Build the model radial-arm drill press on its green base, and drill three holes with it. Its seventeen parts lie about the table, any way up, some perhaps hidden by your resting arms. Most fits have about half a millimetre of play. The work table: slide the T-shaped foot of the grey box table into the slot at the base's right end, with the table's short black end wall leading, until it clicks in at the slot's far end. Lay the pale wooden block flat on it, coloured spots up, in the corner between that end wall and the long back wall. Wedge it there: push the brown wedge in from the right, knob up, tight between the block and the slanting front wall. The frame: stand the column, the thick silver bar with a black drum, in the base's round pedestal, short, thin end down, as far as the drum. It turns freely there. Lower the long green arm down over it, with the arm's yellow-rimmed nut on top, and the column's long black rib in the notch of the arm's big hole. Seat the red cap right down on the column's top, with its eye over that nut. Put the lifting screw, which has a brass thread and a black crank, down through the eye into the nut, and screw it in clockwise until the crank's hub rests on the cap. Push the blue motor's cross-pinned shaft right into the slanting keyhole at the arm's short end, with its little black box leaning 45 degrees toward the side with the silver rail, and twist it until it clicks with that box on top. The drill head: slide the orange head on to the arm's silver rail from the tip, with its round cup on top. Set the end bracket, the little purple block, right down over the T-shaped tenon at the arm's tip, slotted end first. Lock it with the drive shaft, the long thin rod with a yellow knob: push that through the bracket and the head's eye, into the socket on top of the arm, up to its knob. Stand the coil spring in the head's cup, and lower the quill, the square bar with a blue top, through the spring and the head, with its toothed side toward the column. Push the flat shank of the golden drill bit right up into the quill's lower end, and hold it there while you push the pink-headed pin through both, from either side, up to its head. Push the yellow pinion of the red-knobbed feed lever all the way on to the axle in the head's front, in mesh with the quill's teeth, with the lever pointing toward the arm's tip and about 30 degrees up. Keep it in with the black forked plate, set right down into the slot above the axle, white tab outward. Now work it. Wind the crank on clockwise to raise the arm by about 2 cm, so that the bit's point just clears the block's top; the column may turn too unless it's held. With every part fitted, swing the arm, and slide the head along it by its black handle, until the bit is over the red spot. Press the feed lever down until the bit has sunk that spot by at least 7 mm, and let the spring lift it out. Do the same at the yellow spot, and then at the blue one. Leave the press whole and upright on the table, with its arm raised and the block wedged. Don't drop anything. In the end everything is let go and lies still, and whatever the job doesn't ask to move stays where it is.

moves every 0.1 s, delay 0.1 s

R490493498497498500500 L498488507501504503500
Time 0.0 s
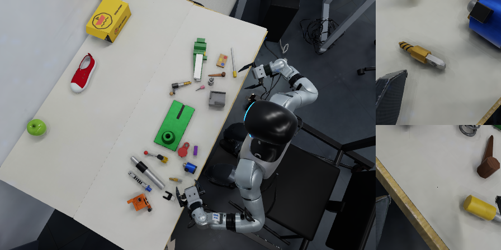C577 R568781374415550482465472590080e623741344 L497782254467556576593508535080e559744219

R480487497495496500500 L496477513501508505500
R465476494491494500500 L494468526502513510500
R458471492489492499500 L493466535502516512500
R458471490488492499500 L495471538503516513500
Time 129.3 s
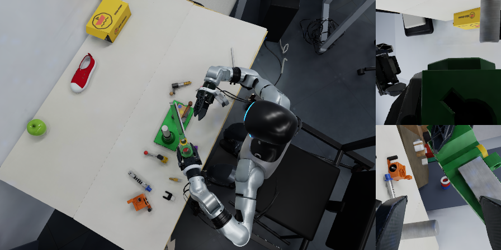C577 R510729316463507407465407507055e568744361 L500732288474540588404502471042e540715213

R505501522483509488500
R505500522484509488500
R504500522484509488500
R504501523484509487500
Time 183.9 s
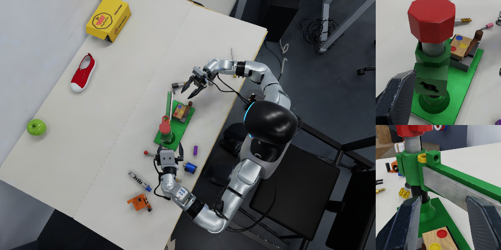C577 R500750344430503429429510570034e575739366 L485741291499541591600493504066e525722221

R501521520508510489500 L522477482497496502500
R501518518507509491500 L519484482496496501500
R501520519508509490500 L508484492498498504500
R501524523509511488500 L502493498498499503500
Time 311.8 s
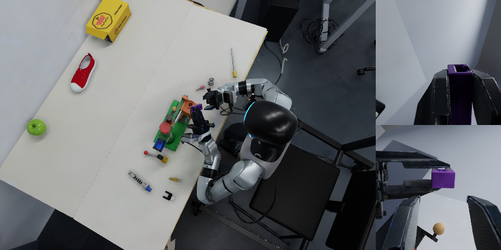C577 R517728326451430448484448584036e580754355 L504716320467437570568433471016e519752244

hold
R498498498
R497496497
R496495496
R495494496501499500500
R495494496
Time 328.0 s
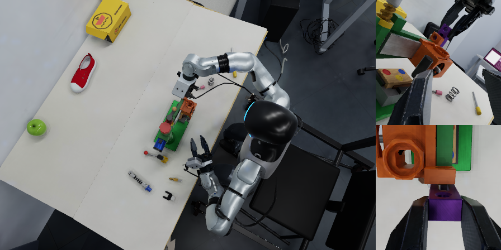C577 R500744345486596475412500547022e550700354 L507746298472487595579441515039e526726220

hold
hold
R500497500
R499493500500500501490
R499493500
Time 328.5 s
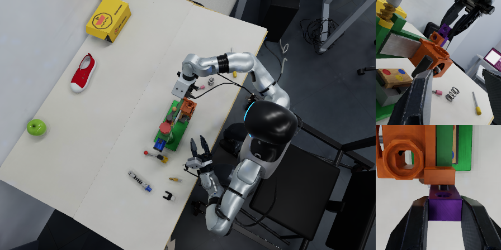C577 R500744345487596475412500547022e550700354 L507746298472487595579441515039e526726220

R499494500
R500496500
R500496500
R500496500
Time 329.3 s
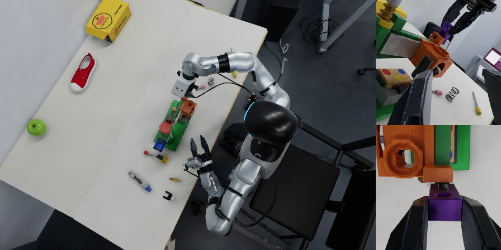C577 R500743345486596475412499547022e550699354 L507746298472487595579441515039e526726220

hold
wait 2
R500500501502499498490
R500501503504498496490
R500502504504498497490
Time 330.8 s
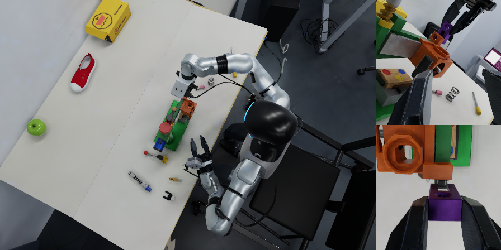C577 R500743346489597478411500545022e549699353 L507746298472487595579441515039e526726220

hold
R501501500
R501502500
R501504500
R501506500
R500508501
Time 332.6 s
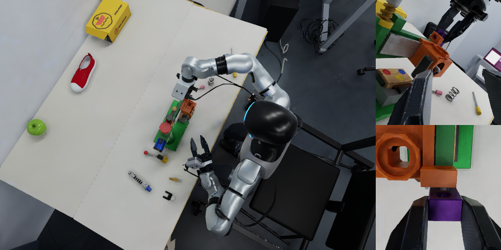C577 R500748346488597478410499544022e549700353 L507746298472487595579441515039e526726220

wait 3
R501502500499500499490
R501505500
R501507500
R501509500
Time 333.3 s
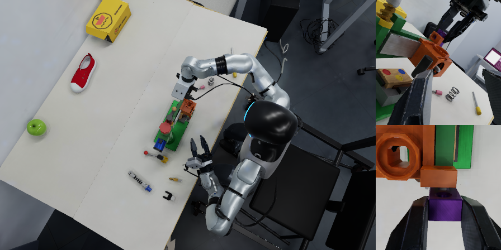C577 R500748346488597478410499544022e549700353 L507746298472487595579441515039e526726220

R502510500500500498490
R502511500
R500500500500500500490
R500500500
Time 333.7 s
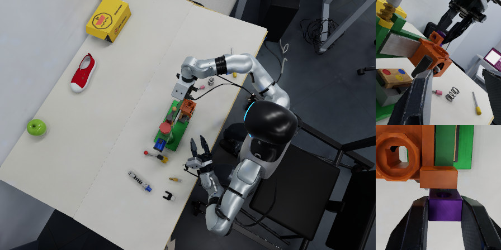C577 R500749346488597477410499544022e549701353 L507746298472487595579441515039e526726220

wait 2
R501501500
R501501499500500498490
R501503499
R501505500
R501507499
R502508499
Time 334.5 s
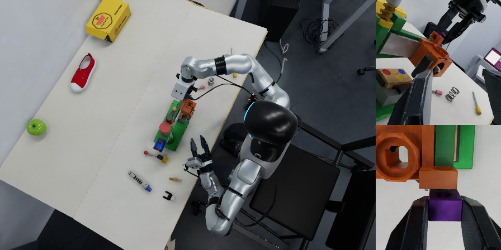C577 R500749346489597477411500545022e549701353 L507746298472487595579441515039e526726220

R503510499
R503511499500499497490
R504512499500499496490
R505512500500500496490
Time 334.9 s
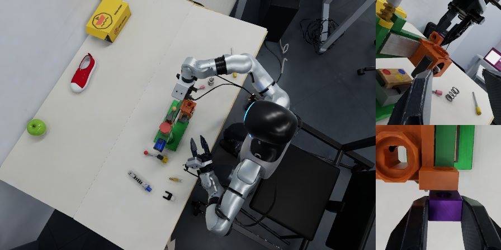C577 R500750346489597477411500545022e549701354 L507746298472487595579441515039e526726220

R505512499500499497490
R500500500500500500490
R500500500
hold
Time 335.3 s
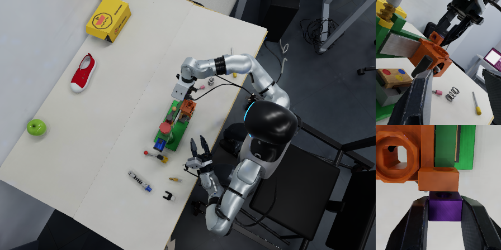C577 R500750346488597477410500544022e549701354 L507746298472487595579441515039e526726220

hold
R500500499500499500525
R500498498500499500525
R500498498500499500520
R499498499
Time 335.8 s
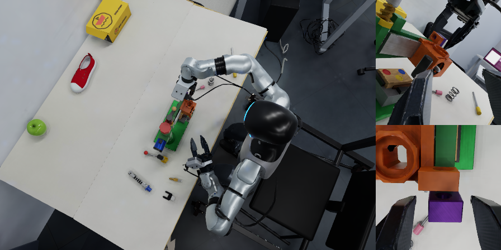C577 R500751346489597477410500545045e548701353 L507746298472487595579441515039e526726220

R499498499
R499498499
R499498500
R499498500
R499498500
R499498500
hold
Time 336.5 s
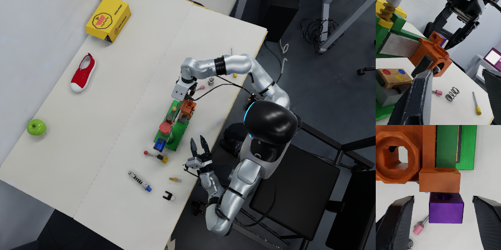C577 R500750346489597477410500544045e548701353 L507746298472487595579441515039e526726220

hold
hold
hold
R501491501500500500488 L500497503497502504500
R501483503500500500488 L500494506495504507500
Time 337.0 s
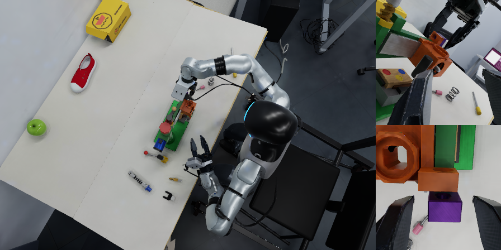C577 R500750346489597477410500544041e549701353 L507746298473487595580441515039e525724220

R502477505500501500493 L500490510492508513500
R503477507 L500488513490509516500
R503486506 L500487514489510517500
R502495505 L500487514489510517500
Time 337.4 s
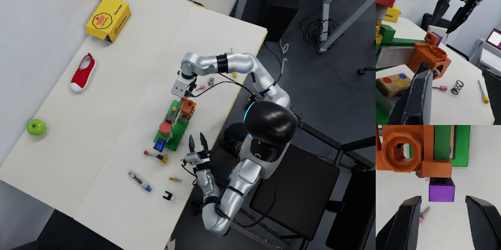C577 R500741347488597477410499544034e550698353 L507742302484494599590458512039e524719221

R509504512501499499500 L499487514489510517500
R517507519503498499500 L498488514489509517500
R525511526505497498500 L498489513490508516500
R529515526507495497500 L498490511490508515500
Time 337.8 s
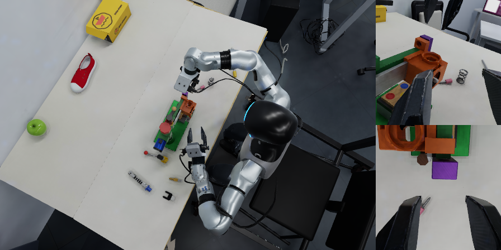C577 R504742353488597479410499543034e554697356 L507737307497505600598479504039e522713223

R526515523507495498500 L497491509492506512500
R528516521507494497500 L496491509492506512500
R529517522508494497500 L495491509492506512500
R528516521508495497500 L495491508493505511500
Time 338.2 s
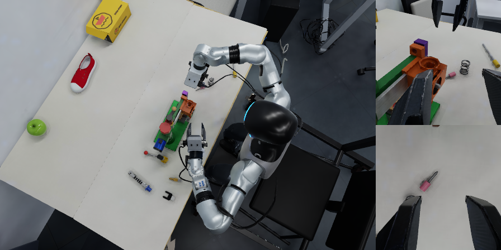C577 R514746361491599487408497538034e562697361 L508733311505515599600495496039e521710224

R528517520508494497500 L495491508493505511500
R529518520509493497500 L495489509493505512500
R527516519508494497500 L495489509493505512500
R529518517509493497500 L494490509493505512500
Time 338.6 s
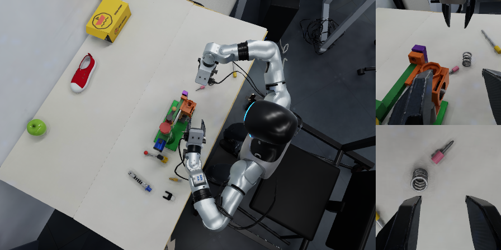C577 R524750369494600496405496532034e571697365 L508730314510524596599507487039e519711226

R530519518509492497500 L493490509492505513500
R529518517509493497500 L493490508493505512500
R529519515509492497500 L492490508493504513500
R531521516510492496500 L493489508493505513500
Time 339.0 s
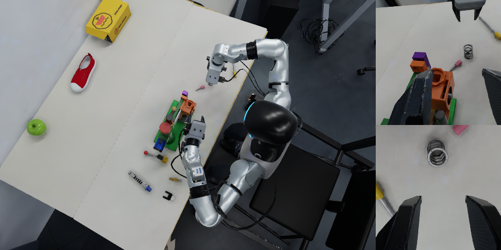C577 R533755375496600506403494525034e579699367 L508728318515534593596519477039e515713229

R530520514510493497500 L493488508493504512500
R531521512511492496500 L492489508493504512500
R533523512512491496500 L492489509493505513500
R531522511511492495500 L492490508493504512500
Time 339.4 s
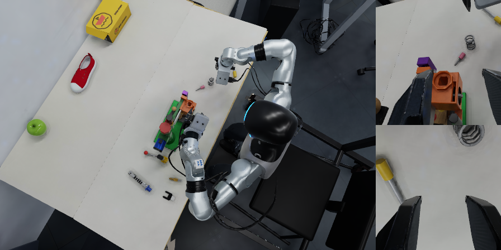C577 R543761380497598519401494515034e587701367 L508724321517544588589532466039e511713234

R530523508511491495500 L492493504496501507500
R529523505511492496500 L493496501
R528522504511492496500 L496496501
R520516502508494497500 L497494502
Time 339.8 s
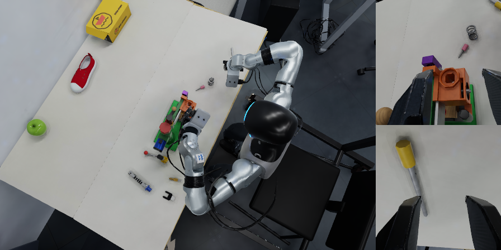C577 R553767383498595531400496507034e593703367 L507724322516550585586535463039e508712238

R515514497507494497500 L497494502
R513513494506495497500 L497494502
R513513492505496497500 L498494501
R511511493504496498500 L499495501
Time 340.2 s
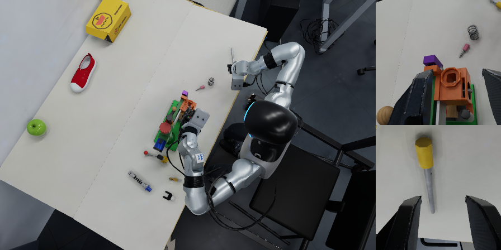C577 R557771383498592540400498501034e595705367 L507723322516549586587535464039e508712238

R510510494503497498500 L500496501
R510510494503497498500 L500498501
R510510494503497498500
R510510493502497498500
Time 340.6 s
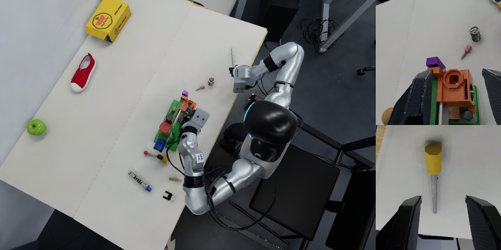C577 R559773382497590544400498497034e594705367 L507723322515549586586536464039e508712238

R509508493501498498500
R507506494
R505505495e502505501
R505505496e503505500
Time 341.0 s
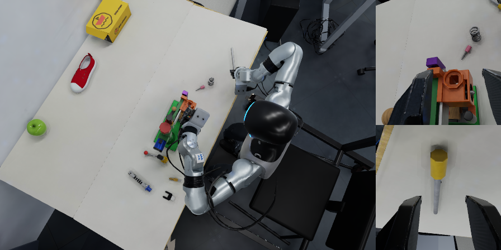C577 R560774381497589546400499496034e593706367 L507722322515549586586536464039e508712238

R502502496
R498500497
R503503496
R505504498
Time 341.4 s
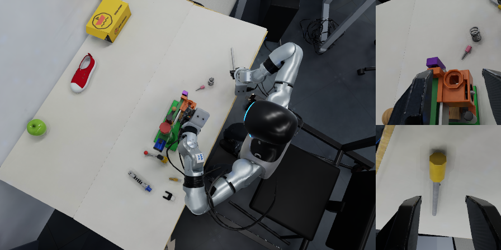C577 R560774380497589545400499495034e594707368 L507722322515549586586536464039e508712238

R503502499
hold
hold
hold
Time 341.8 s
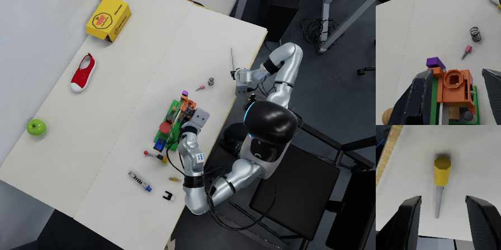C577 R560775380498589545400500495034e594707368 L507722322515549586586536464039e508712238

hold
R501503501
R500505503
R500507505501500500500
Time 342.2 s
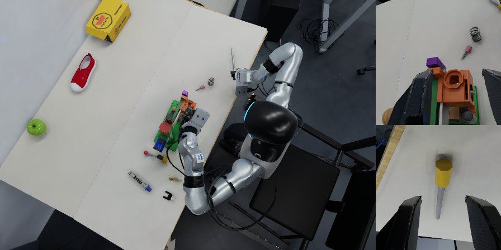C577 R561776380498589545400500495034e593707368 L507722322515549586586536464039e508712238

R500508506
R501508506
R501507506
R501508506501502500500
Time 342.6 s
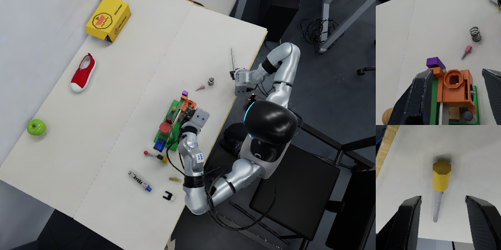C577 R560778382497589546400500494034e591708369 L507722322515549586586536464039e508712238

R501508506
R502508506
R502507506
R502507506
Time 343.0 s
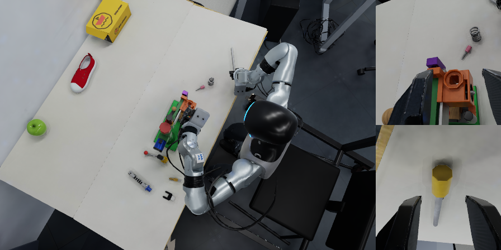C577 R560781383497589546400500494034e590709369 L507722322515549586586536464039e508712238

R501507506
R501508506
R501508504
R501507505
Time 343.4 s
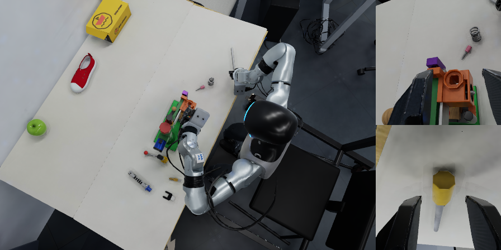C577 R560783385498589546400500494034e588710370 L507722322515549586586536464039e508712238

R501507505
R500507506
R500507505
R500504504
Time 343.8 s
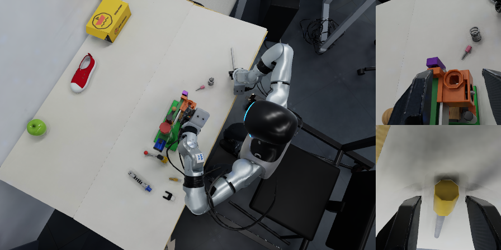C577 R560786386497589546400500494034e587711370 L507722322515549586586536464039e508712238

R501502502
hold
hold
R501500501500501500466
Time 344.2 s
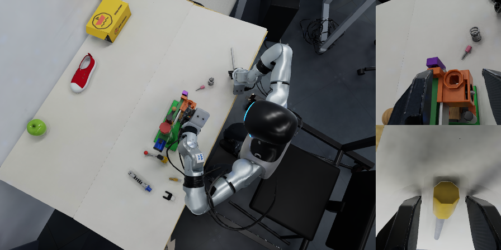C577 R560786386497589546400500494034e587711370 L507722322515549586586536464039e508712238

R501500501500501500466
R501500501500501500480
R500500501500501500485
R500500501500501500485
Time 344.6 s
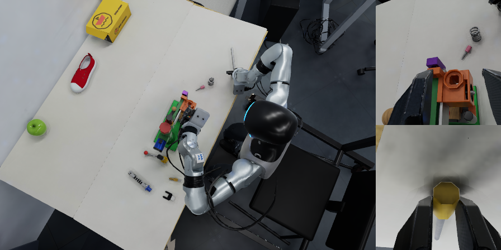C577 R560786386498589546400500495015e587711370 L507722322515549586586536464039e508712238

R501500500500500500485
R500500500
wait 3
R500486500500501500490
R500473501
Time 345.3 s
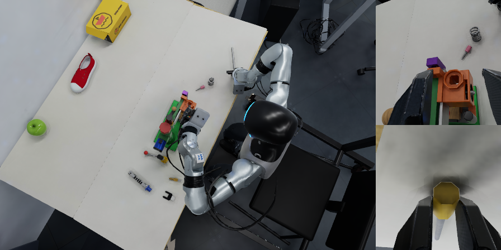C577 R560785387498589546400500496015e588710369 L507722322515549586586536464039e508712238

R497462502499508503490
R495461501498514505490
R492466501496519507490
R491472500495520508490
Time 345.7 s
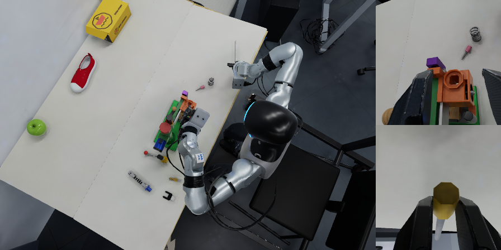C577 R558770388500589545401493514015e594706367 L507722322515549586586536464039e508712238

R490478500493519509490
R489479502492520510490
R489481501490520511490
R488482500489519511490
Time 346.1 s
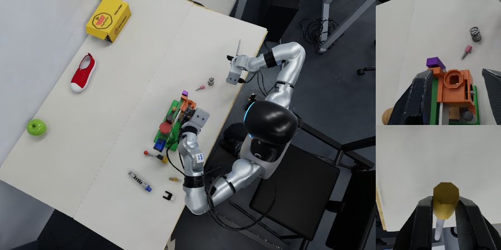C577 R556765389500593538407486534015e595704366 L507722322515549586586536464039e508712238

R488484500488518511490
R488485500487518511490
R487486499486517511490
R486486499486516512490
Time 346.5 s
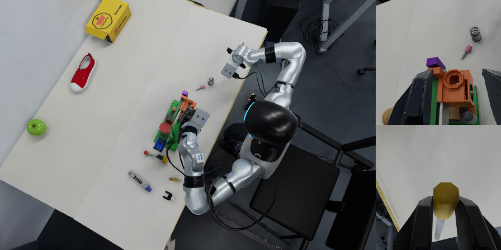C577 R553761389496597524419483556015e595704366 L507722322515549586586536464039e508712238

R486486499485515512490
R485487498484514512490
R485487497484513512490
R484487497484513512490
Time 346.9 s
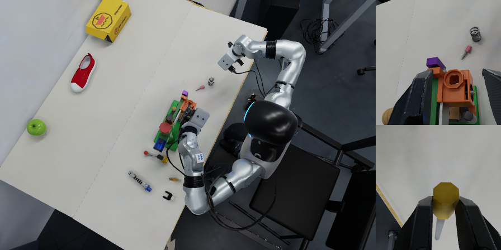C577 R551758388487599508433485573015e595703366 L507722322515549586586536464039e508712238

R484487497483513513490
R483487497482512513490
R484488497482511513490
R484488497482511512490
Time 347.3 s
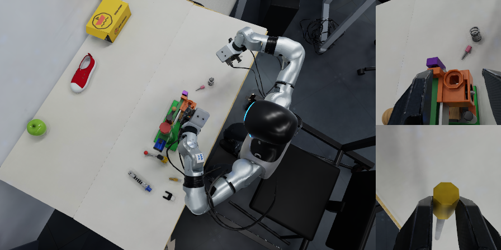C577 R547755388473596489448495586015e593703367 L507722322515549586586536464039e508712238

R484488497481511512490
R483488496481510513490
R483488496481510513490
R483487496481509513490
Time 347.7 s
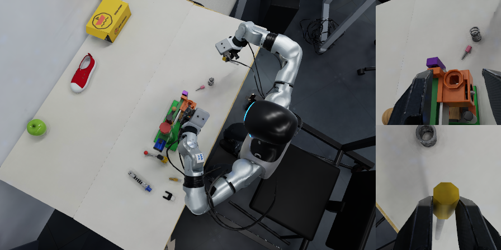C577 R544754387462589475459508591015e591704367 L507722322515549586586536464039e508712238

R483487497481509513490
R483487497481509514490e494510504
R483487498480509514490e494511504
R481484498481509515490
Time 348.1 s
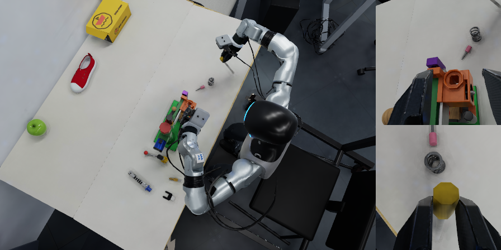C577 R541755386451577460468527591015e589706369 L507722322515549586586536464039e508712238

R478479498482508517490
R482483498481509515490
R483486498480508515490
R484486499480509515490
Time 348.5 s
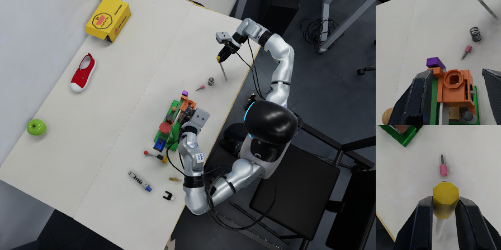C577 R536752384437559450473543586015e586710370 L507722322515549586586536464039e508712238

R485486500480509515490
R485485500480509515490
R485485500480508515490
R486485501481509514490
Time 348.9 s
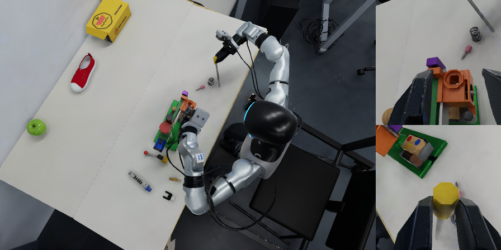C577 R532751383425538446474559576015e584715371 L507722322515549586586536464039e508712238

R486486502481509514490
R487486502480509514490e499519500
R487487502480509515490e500521500
R487484503481510515490
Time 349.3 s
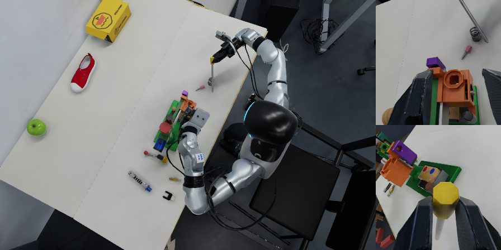C577 R528751382416513448474575561015e582722371 L507722322515549586586536464039e508712238

R486483503482509516490
R487485503481510515490
R488488503481510514490
R488486504481510515490
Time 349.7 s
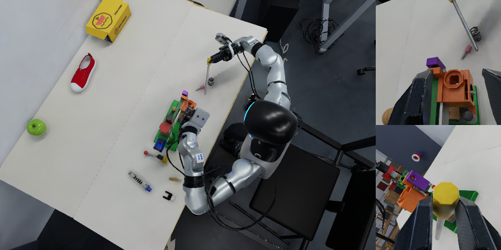C577 R525751382410491458470583546015e583730369 L507722322515549586586536464039e508712238

R486485503481510516490
R487486504481510515490
R489486504482511515490
R489487503484510514490
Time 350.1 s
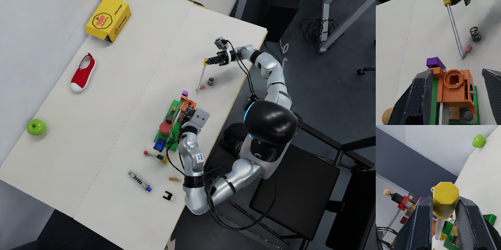C577 R521752381408474471465588532015e585737367 L507722322515549586586536464039e508712238

R493487504489507512490
R494488504492506510490
R495493503492506508490
R494495502491506508490
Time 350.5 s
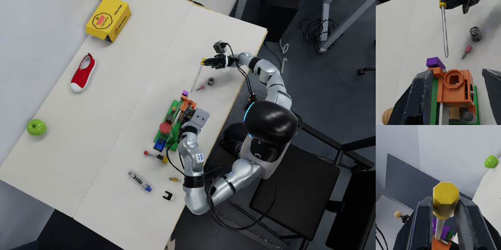C577 R519752381409463483459588523015e585744364 L507722322515549586586536464039e508712238

R494493502492506509490
R497493503495504507490
R499492503498502505490
R500491503500501503490
